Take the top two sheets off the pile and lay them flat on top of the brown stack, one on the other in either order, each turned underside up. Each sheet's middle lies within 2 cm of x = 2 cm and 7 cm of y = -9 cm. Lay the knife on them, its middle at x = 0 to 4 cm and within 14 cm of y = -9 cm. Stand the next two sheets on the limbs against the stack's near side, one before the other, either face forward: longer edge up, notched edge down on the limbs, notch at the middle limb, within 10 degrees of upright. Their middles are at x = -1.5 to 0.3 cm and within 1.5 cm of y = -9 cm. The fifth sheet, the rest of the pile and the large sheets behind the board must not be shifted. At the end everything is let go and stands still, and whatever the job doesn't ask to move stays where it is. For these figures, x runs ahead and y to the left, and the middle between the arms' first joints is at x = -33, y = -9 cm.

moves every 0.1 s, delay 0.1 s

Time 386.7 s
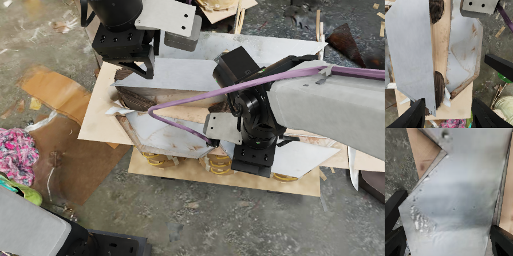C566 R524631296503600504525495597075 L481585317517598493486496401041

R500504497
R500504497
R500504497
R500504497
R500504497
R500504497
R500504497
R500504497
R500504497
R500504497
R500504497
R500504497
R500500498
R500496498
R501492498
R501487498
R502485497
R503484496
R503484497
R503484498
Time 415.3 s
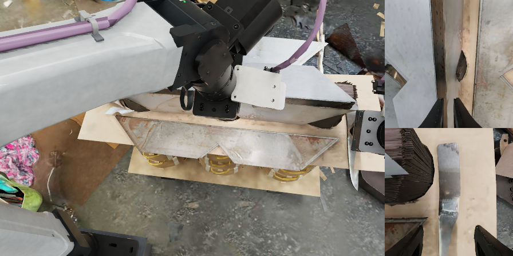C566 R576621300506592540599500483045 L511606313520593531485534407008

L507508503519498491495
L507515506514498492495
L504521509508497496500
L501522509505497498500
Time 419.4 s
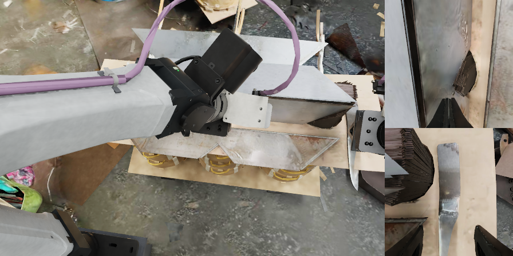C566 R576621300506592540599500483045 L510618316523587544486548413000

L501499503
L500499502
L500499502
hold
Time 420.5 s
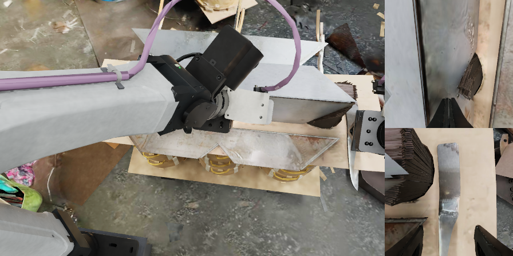C566 R576621300506592540599500483045 L511618318523586545487549414000

L501500504
L500500503
hold
hold
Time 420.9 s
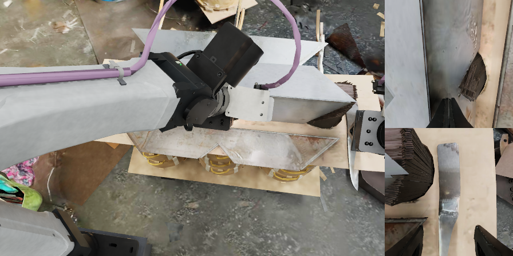C566 R576621300506592540599500483045 L511618319523586545487549414000

hold
R500505502500500500495 L493504497
R501510505500500500495 L487506493
R501516507500501500495 L482511490
R502521509 L479513488
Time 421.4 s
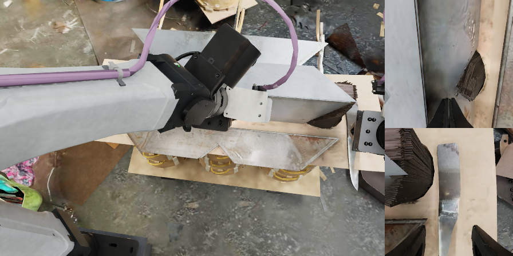C566 R576622300506592540599500483040 L509620318523586545487548413000

R502521509 L484513491
R503518511 L490512495
R502511510 L495508497502501498500
R502510509 L499507501
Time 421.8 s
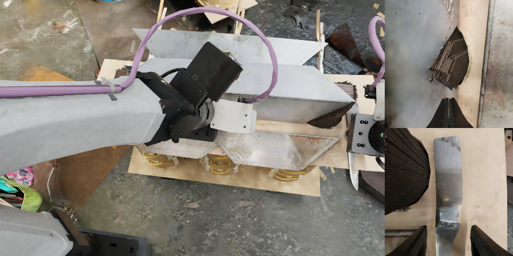C566 R576628302506592538599501483039 L504625316521587545487548413000

R501510508 L500507503
R500510506 L499508501
R500511505 L498509500
R500510506 L498508501
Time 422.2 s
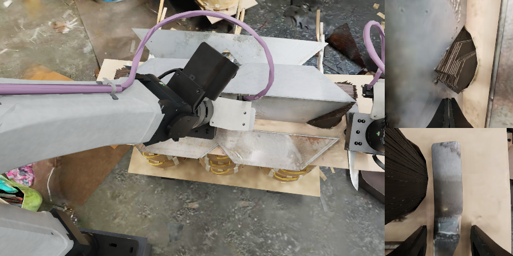C566 R577630304506592540599500483039 L505625318523585546488550414000

R500510505 L498508503
R499508504 L499506505
R499506503 L500503508
R499505502 L502500508
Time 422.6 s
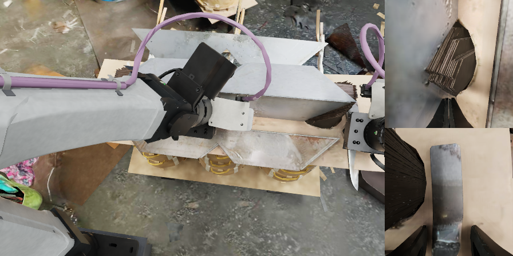C566 R577631305506591540599500483039 L504628319523587545487548413000

R499505501 L502499506
R499505500 L501499503
R499505500
R499505500
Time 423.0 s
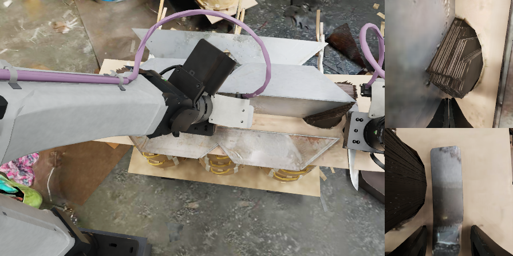C566 R577631305507591541599500483039 L504628320523587545487548413000

R499505500
R499505500
R499505500
R499505499
R499505497
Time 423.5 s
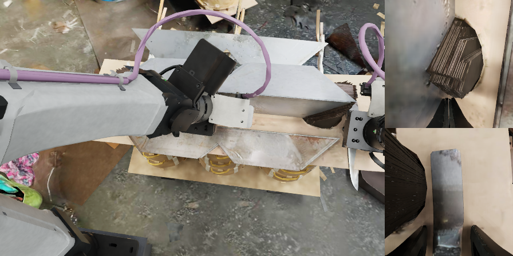C566 R577631306507591541598500483039 L504628320523586545487548413000

R499505496
R498505496
R498505496
R498505496
R499505494
R500506492
R500505492
R500505492
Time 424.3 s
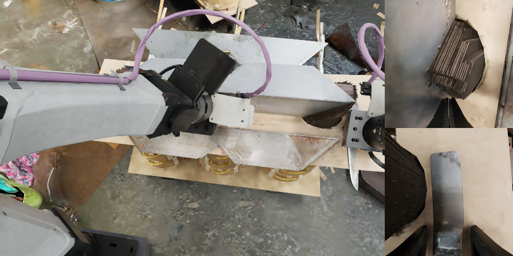C566 R577631306507591542598500482039 L504627321523586545487549414000

R499506492497500501500
R499505492497500501500
R500505492497500501500
R500506492497500501500
R500506492497500501500
R499506492497500501500
R499506492497500501500
R499505492497500501500
R499505492497500501500
R499506492497500501500
R499506492497500501500
R500505492497500501500
R500506492497500501500
R499506492497500501500
R499505492497500501500
R499505494497500501500 L499499497
R499504496497500501500 L499497495
R499504498497500501500 L499495492
R500503499497500501500 L500494493
R501503498497500501493 L500494494
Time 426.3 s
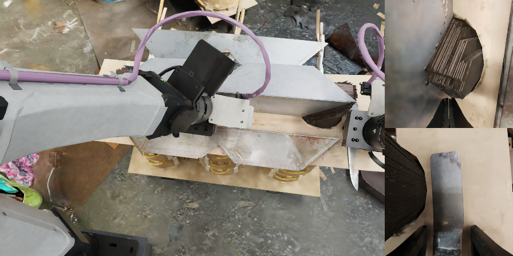C566 R577631306507590542598500482039 L504628320523586545487549414000

R500503497497500501493 L500495495
R500503496497500501486 L500497495
R499503496497500501486 L500497495
R499504496497500501486 L500497495
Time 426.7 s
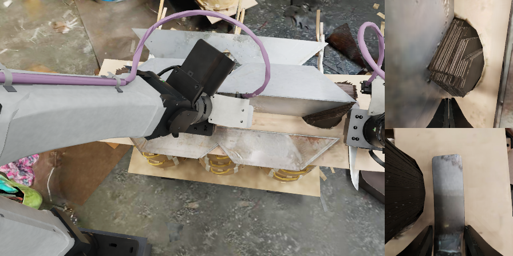C566 R578631307508590542598500482028 L504627320524586546487549414000

R499503496497500501493 L500497495
R499503496497500501493 L500496495
R499503496497500501493 L500497495
R499504496497500501490 L499498497
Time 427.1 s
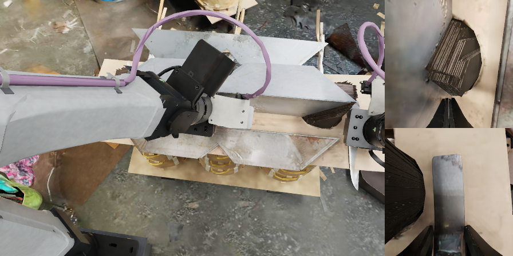C566 R578631307508590542598500482028 L504627320524586545487549414000

R499503496497500501490 L499499498
R499503496497500501490 L499499498
R499503496497500501490 L499499498
R499503496497500501490
R499503496497500501490
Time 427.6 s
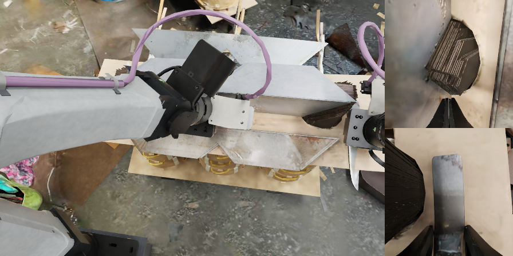C566 R578631307508591542598500482028 L504626319523586545487549414000

R499503496
R499503496
R499503496
R499503496
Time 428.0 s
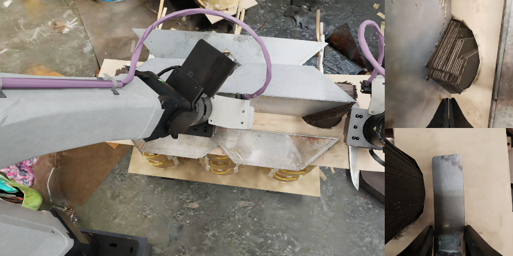C566 R578631307508591541598500482028 L504626319523586545487549414000

R499503497
R499503497
R499502497
R499503497
R499503497
R499502498
R499503497
R499503497
R499503497
R499503497
R500500497 L498493495
R500497497 L495485490
R501493497 L486476485499500501500
R502489497 L478472482
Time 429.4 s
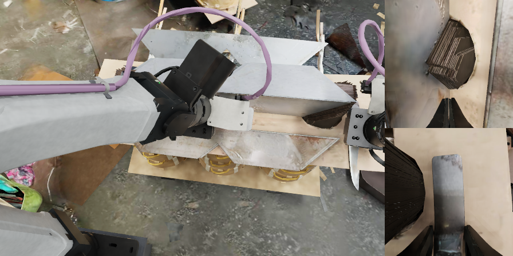C566 R578631307507591541598500482028 L503623317524586546487549414000

R501490498 L480483486497499503500
R501488499 L473488486495498505500
R502487500 L467491487494498507500
R502485500 L461485487494498507500
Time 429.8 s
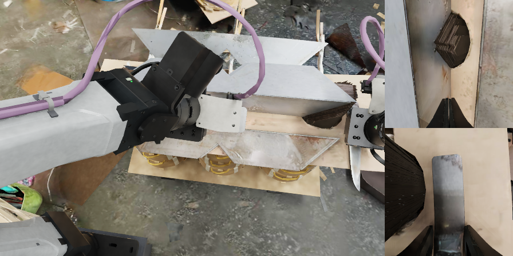C566 R577631306507592538598500482028 L498615313524586546488549414000

R502486501 L459480487495499506500
R503486503503500500490 L458481485494500507500
R503487505504500499490 L459482484493501507500
R503487505504500499490 L473488487493502506500
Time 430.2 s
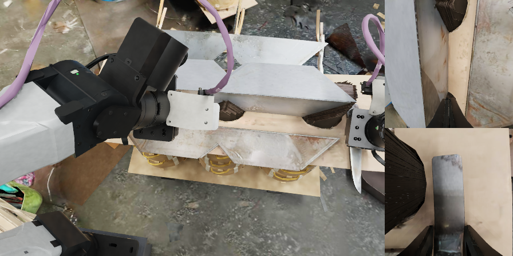C566 R577630305506593536598501482028 L485608310517588545490547412000

R504487506505500499490 L475485488494503505500
R504487506505499499490 L474482488494503505500
R503487506505499499490 L466476488494502504500
R503487506505499499490 L477480491496502503500
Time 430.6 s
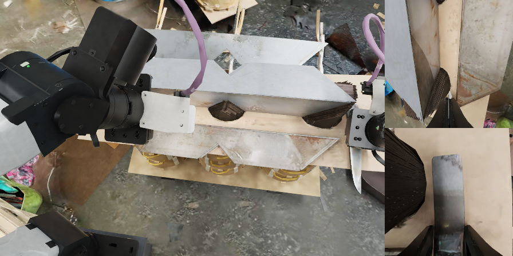C566 R577630305506593536598501482028 L477604307512590541489542410000

R504487506505500498490 L476481489495503503500
R504487506505500498490 L475484487493503504500
R503487506505499499490 L472480488494503504500
R503487506505499498490 L477481489495503503500
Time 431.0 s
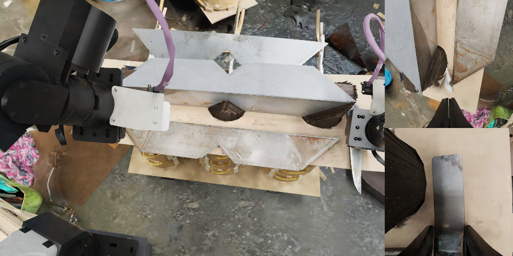C566 R577630305506593536598501482028 L466597305508592539490539409000

R504487506505499498490 L482484489495504502500
R504487506505500498490 L485488490495504502500
R503487506505500498490 L488489492496504501500
R503487506505499499490 L491490493497504501500
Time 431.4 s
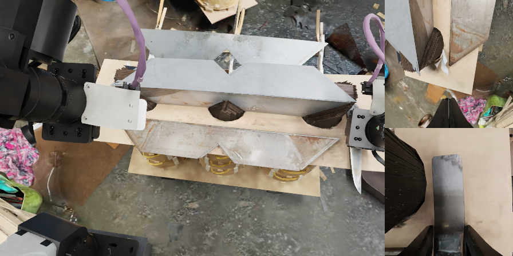C566 R577630305506593536598501482028 L459593302505593536490537407000

R504488506505499498490 L493490495497504500500
R504488506505500498490 L494490496497503500500
R503488506505499498490 L495491497498503499500
R503488505504499499490 L496491497498503499500
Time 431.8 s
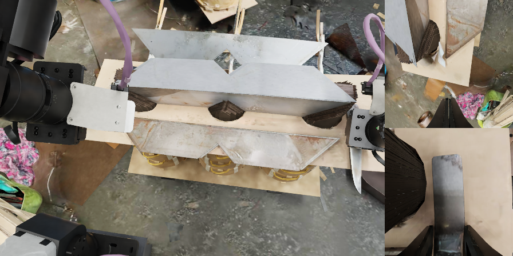C566 R577630304506593536598501482028 L456591301503594534489535407000

R503488505504500499490 L496492497498503499500
R503488506504499499490 L498492498499503499500
R504487506505499498490 L500493499
R504487506505500498490 L502495500
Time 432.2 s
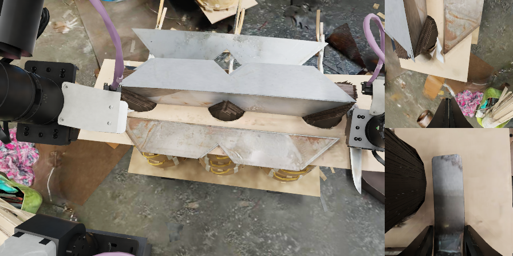C566 R577630304506593536598501482028 L454590300503594533488534407000

R504487506505500498490 L502495501
R504487506505499498490 L502495501
R504488506505499498490 L502495501
R504488506505500498490 L502495501
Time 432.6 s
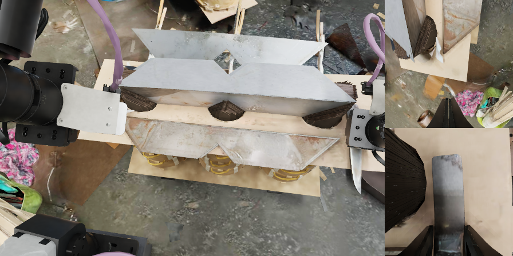C566 R577630304506593536598501482028 L454590300503594533487533407000

R504487506505499498490 L503495501
R503488506505500499490 L503495501
R503488506504500499490 L502496501
R503488506505499499490 L502497501
R503488506505499498490 L502497501
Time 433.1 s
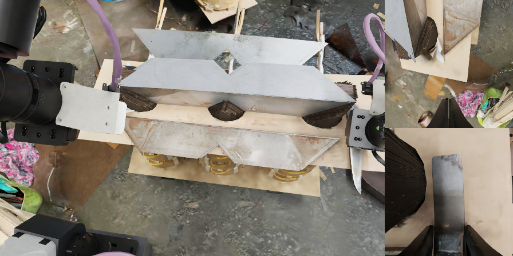C566 R577630304506593536598501482028 L454589300504594533487534407000

R504487506505499498490 L502497501
R504488506505500498490 L502497501
R503488506504500499490 L502497501
R503488506505499498490 L502497501
R503488506505499498490 L501498501
R504487506505499498490
R503488505504500499490
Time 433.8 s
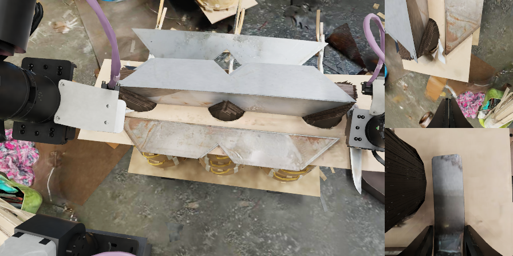C566 R577630304506593536598501482028 L454588300505594534487534407000

R503488505504499499490
R504488506505499498490
R504487507505499498490
R504487506505500498490
R504487506505500498490
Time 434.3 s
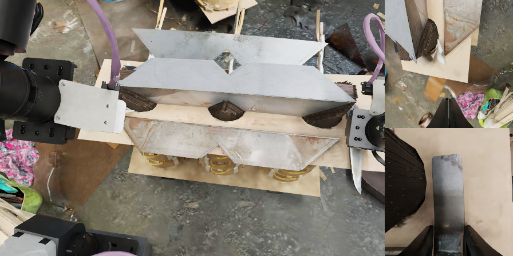C566 R577630304506593536598501482028 L454588300505594533486533407000

R504488506505500498490
R504488506505499498490
R504488506505499498490
R503488506504499499490
R505479504504499499490
R507469502505500498490
R509457501505498498490
R511447504507497498490
R510438509509492498490
